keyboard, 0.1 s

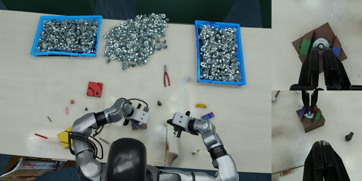R 156 1008 185, -73 64 25, 33 0 95, 0. L 25 1094 207, 44 88 -20, -40 -1 -91, 6. Camera 1158, 1 95 31, 100 -1 0

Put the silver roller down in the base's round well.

L> a1 f1 x6
